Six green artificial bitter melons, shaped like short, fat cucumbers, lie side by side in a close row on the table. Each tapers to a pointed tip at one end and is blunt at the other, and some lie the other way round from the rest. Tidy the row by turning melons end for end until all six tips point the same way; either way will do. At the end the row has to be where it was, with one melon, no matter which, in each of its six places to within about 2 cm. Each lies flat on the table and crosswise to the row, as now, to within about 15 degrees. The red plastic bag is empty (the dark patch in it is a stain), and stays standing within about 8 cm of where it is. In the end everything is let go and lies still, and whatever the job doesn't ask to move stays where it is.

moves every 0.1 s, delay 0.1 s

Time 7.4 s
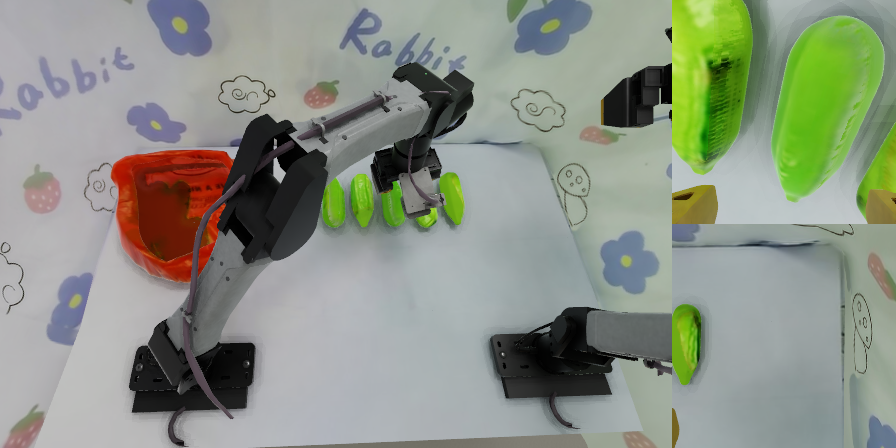C563 R611584339497588548600501505094 L538640346512599508404514475059

L496527503496498504500
L496520503497498503500
L496515503498498502500
L497512504
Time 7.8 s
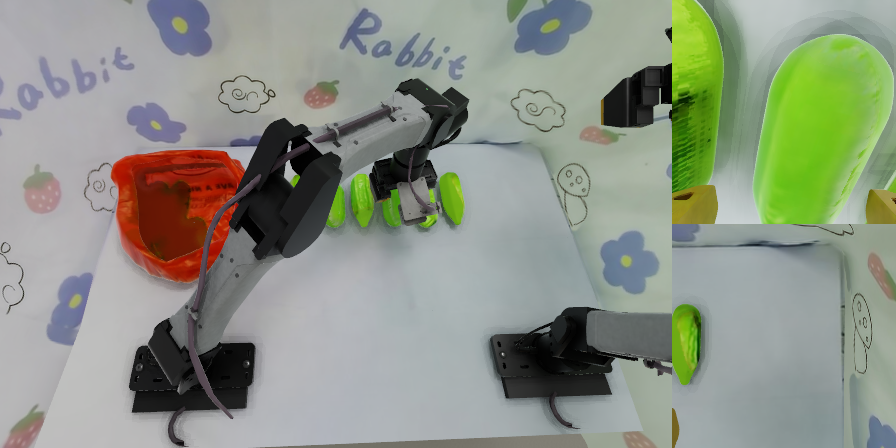C563 R611584339497588548600501505094 L537648345508600505404509475059

L496513503498498502500
L494514501498498503500
L494514501497498503500
L494514501497498503500
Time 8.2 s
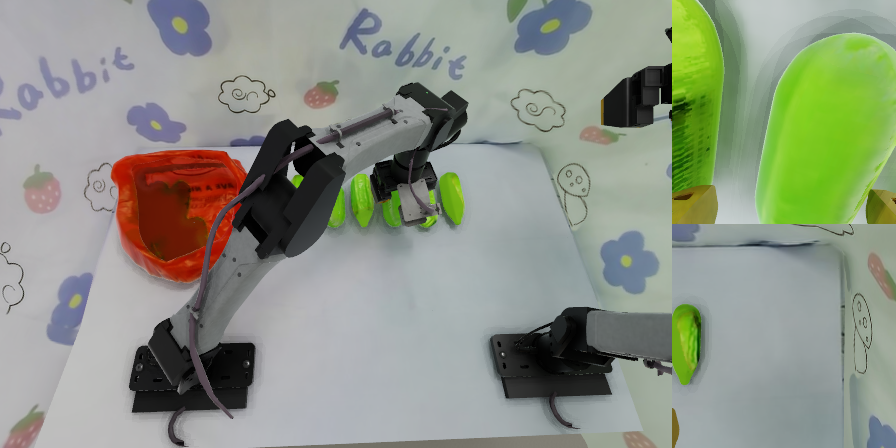C563 R611584339497588548600501505094 L538650346508600505404509475059

L494517501497498503500
L494519501497498503500
L494520501497498503500
L493520500497498503500
L493520500497498504500
L493520500497498504500
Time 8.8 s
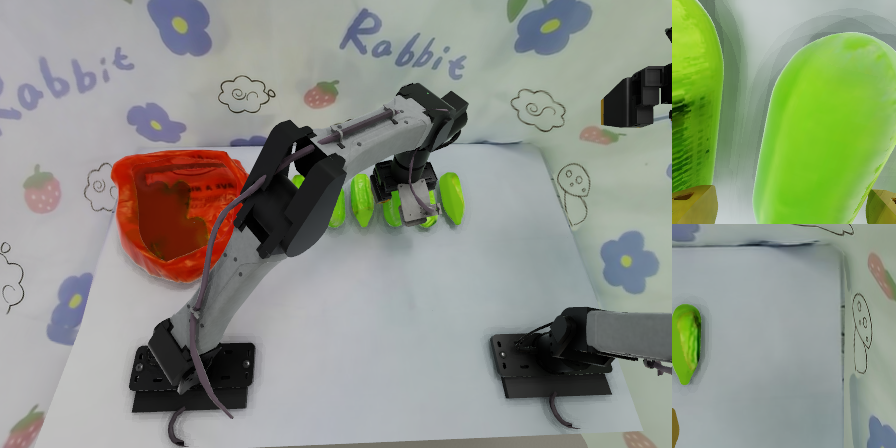C563 R611584339497588548600501505094 L538650346508600505404509475059

L493520500497498503500
L493515500497498503500
L493510499497498502500
L493508499498498502500
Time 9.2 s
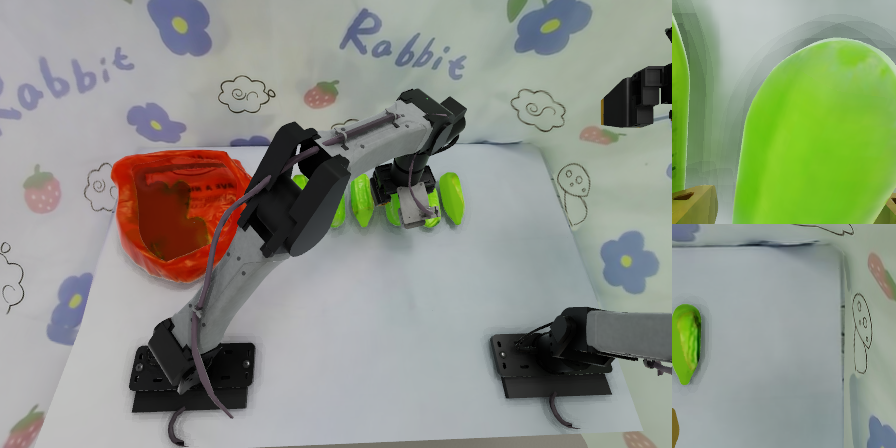C563 R611584339497588548600501505094 L538653346507600504404507475059

L494506498498499502500
L494505498
L496503499
L497501500
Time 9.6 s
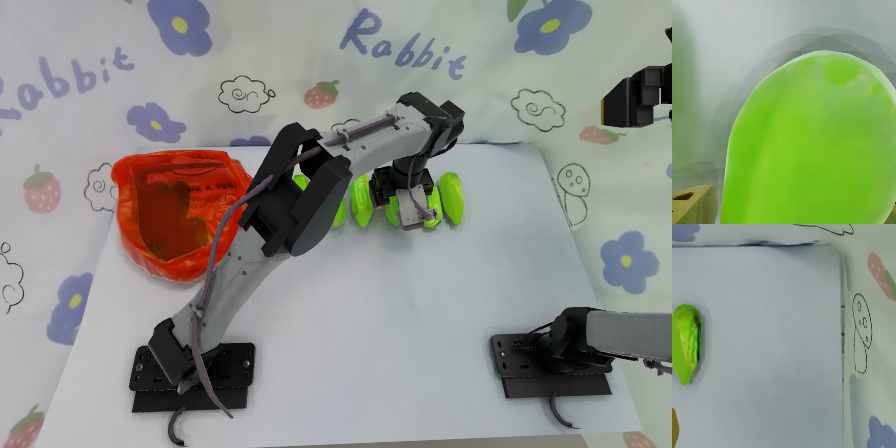C563 R611584339497588548600501505094 L537655346505600502403506475059

L498500501
L498500501
L499500502
hold
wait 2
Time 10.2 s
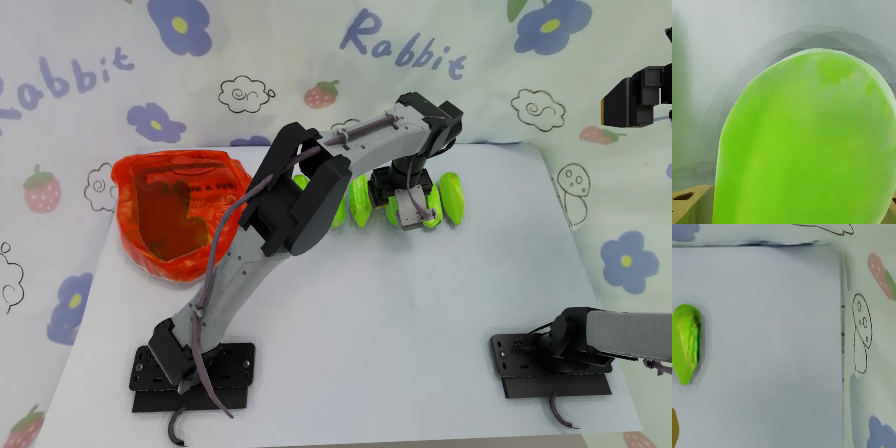C563 R611584339497588548600501505094 L537655346505600502404505474059

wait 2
L500499501500500500495
L501499501500500500495
L501498501501500499490
L502497501501500499490
L501496500501500499490
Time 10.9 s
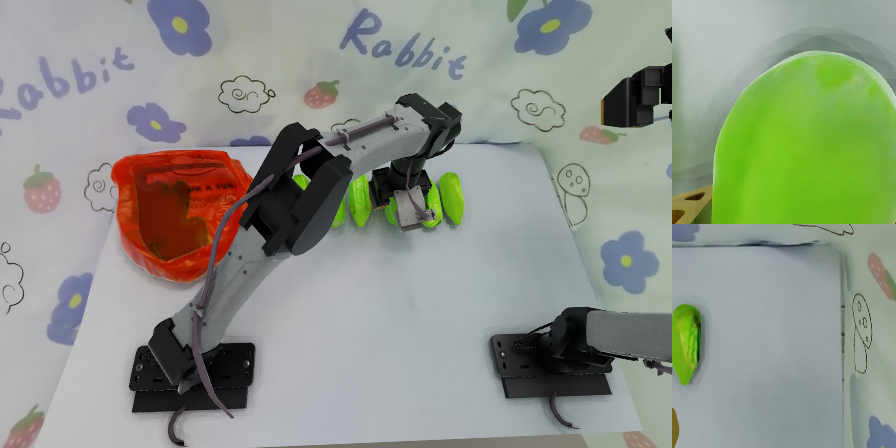C563 R611584339497588548600501505094 L537656346504600501404505474050

L500496500500500499490
L500496500500500500495
L501496500500500499495
L502490502502500498495
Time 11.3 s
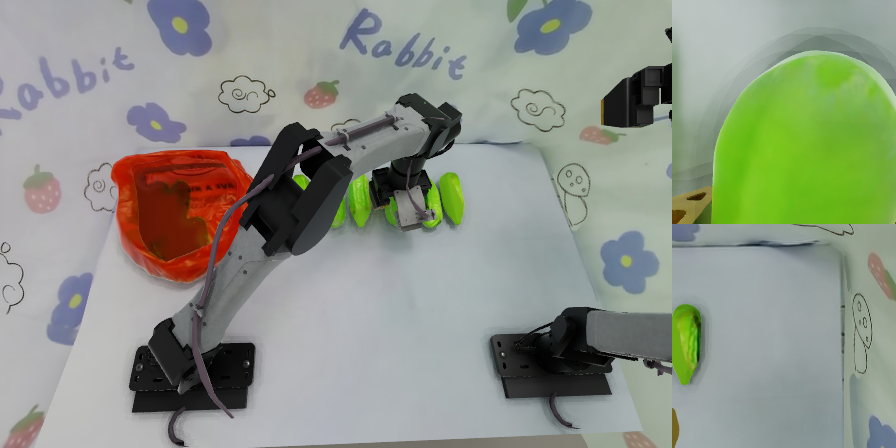C563 R611584339497588548600501505094 L536656346504600501404505474050

L502485502502500497505
L502474501504500496500
L503463502505500495500
L503452502507500493500
L505446504508500491500
L501452503504492495500
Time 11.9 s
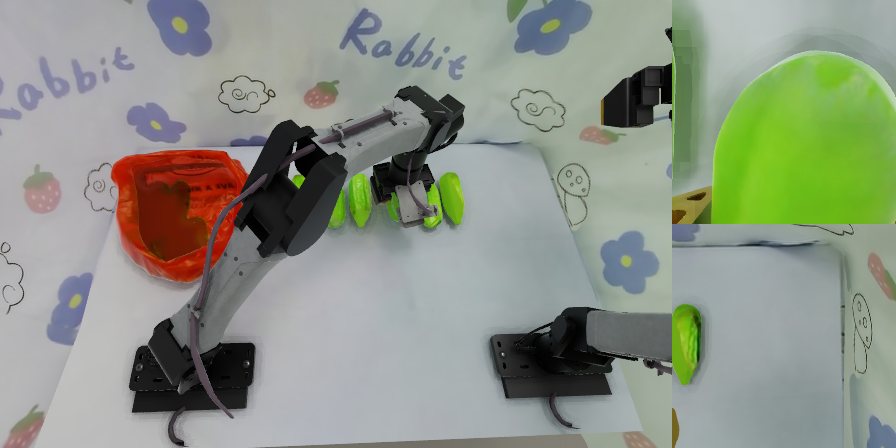C563 R611584339497588548600501505094 L537650346508600504404509474050

L497462501498485499500
L500474503497465498500
L503491506497448496500
L501507502494435496500
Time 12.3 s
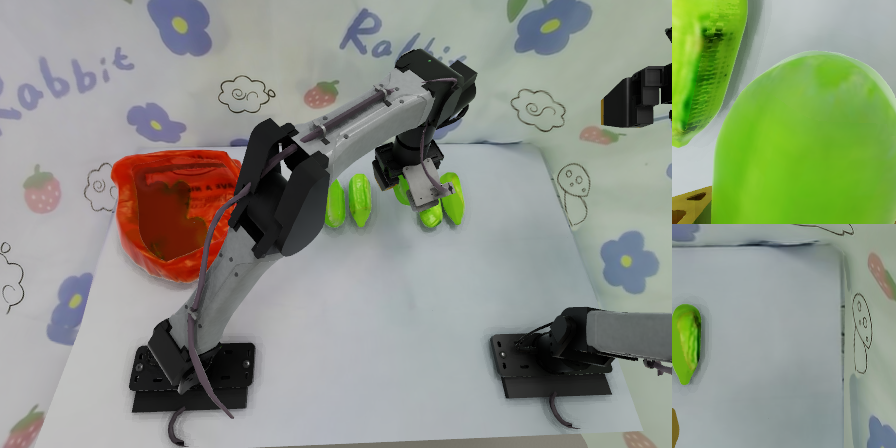C563 R611584339497588548600501505094 L537636347510599507411512456050

L499510500492429496500
L499507500492425496500
L499506499492424495500
L500506501493423495500
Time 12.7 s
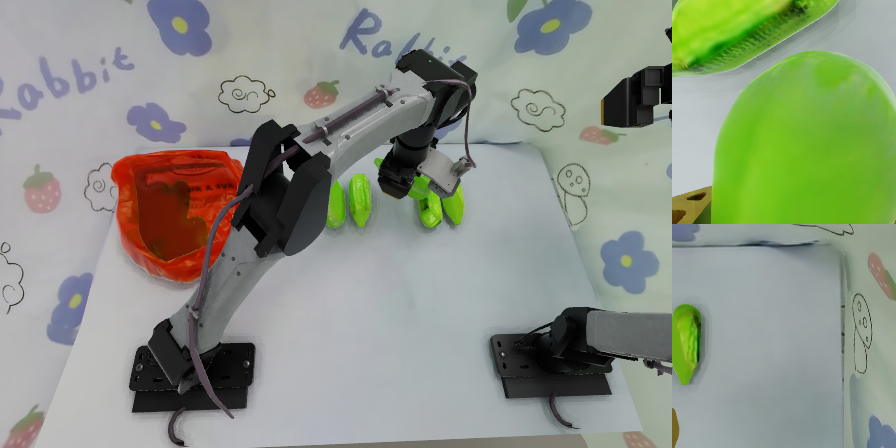C563 R611584339497588548600501505094 L537637346509599508458511410050

L499505500493423495500
L500505500493422495500
L500505500493422495500
L500505501493422495500
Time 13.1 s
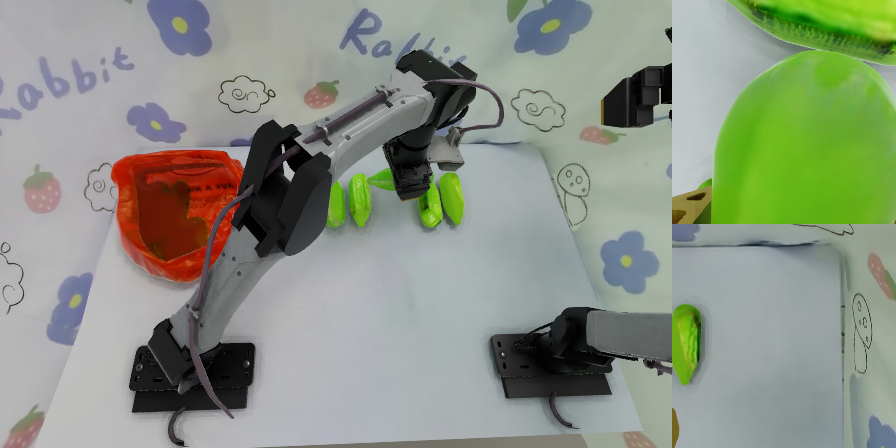C563 R611584339497588548600501505094 L537637346507599509532506405050

L499505501493423495500
L499505501493423495500
L499505501493423495500
L499505501493422495500
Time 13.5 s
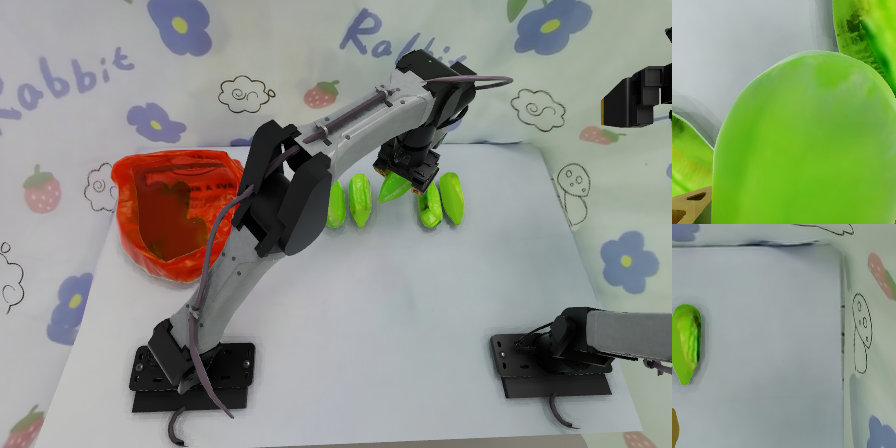C563 R611584339497588548600501505094 L537637346506600508588499452050

L499505501493422495500
L499505501495444497500
L498505501497465499500
L498505502499483501500
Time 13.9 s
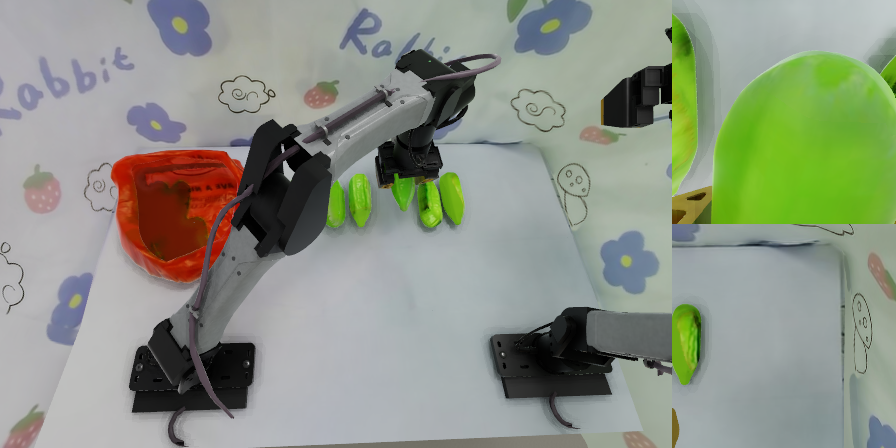C563 R611584339497588548600501505094 L538637346505600506598494516050

L498505502500491501500
L498504502500496501500
L498505502
L498504502
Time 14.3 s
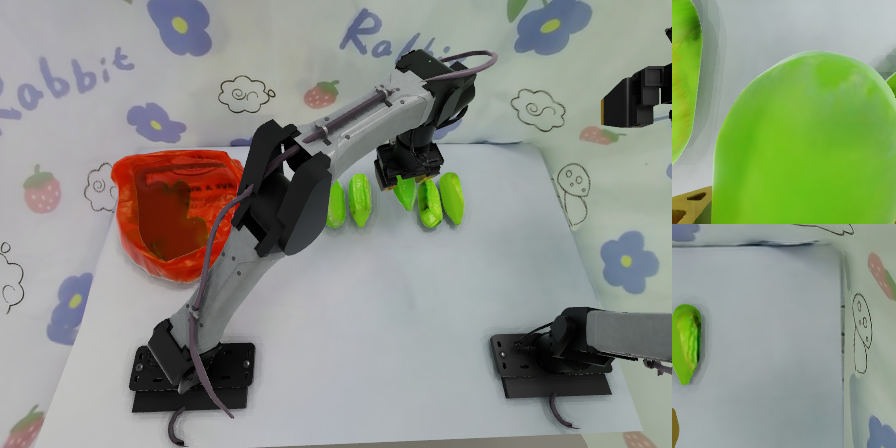C563 R611584339497588548600501505094 L538637346505600505596494527050

L498505502
L498504501
L498504501
L499503501
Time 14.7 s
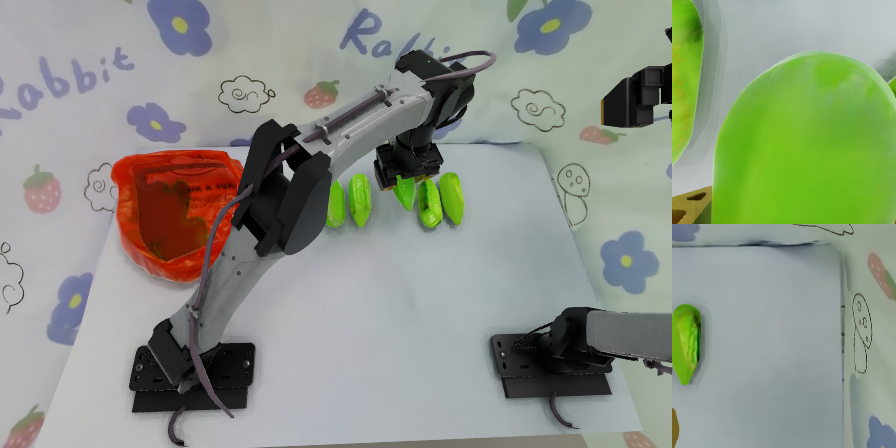C563 R611584339497588548600501505094 L538638346505600505596494528050

L499502501
hold
hold
hold
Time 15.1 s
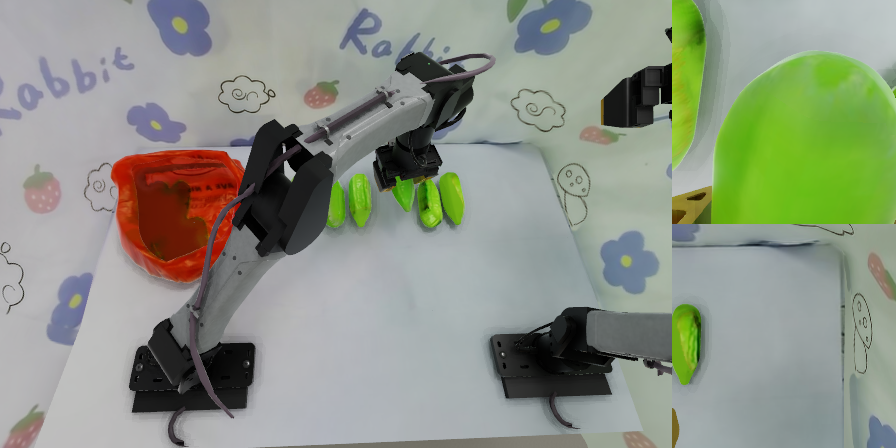C563 R611584339497588548600501505094 L537639346504600505596495528050

L501509503500507502500
L501519505500514503500
L501527505499513504500
L501526503498509503500
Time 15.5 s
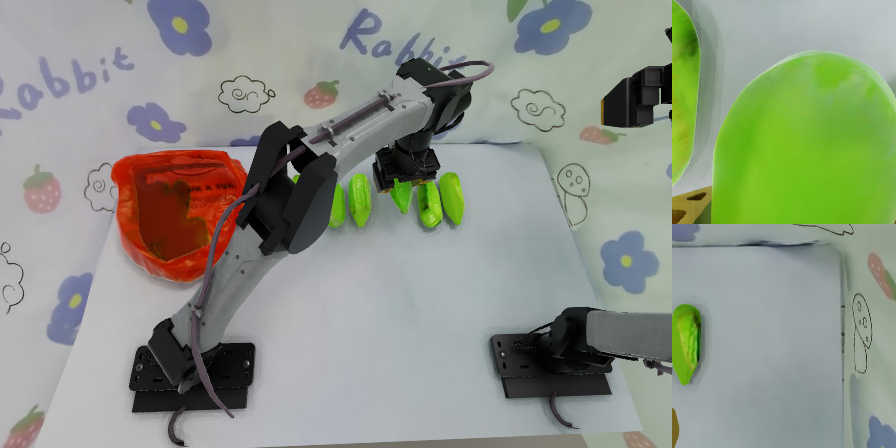C563 R611584339497588548600501505094 L537643346502600504597497522050

L501516501499505502500
L501513500499503501500
L501512500499503501500
L500514499498502502500
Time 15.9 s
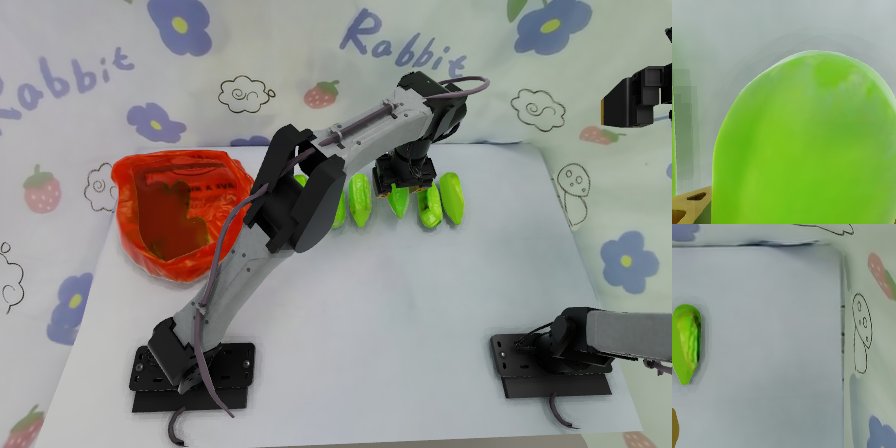C563 R611584339497588548600501505094 L537649347500600503598499518050

L499513498498502502500
L500510499
L501507500499501501500
L500508499
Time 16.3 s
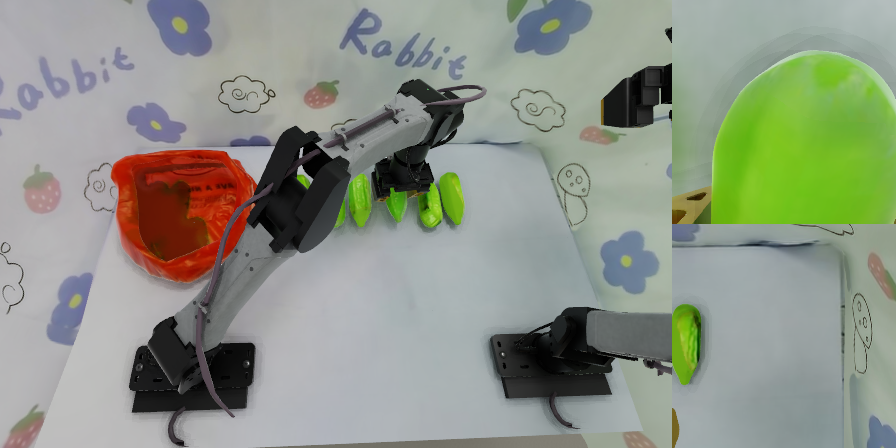C563 R611584339497588548600501505094 L537653347498600502599501517050

L500510499
L501506499
L500504499499501501500
L499502498
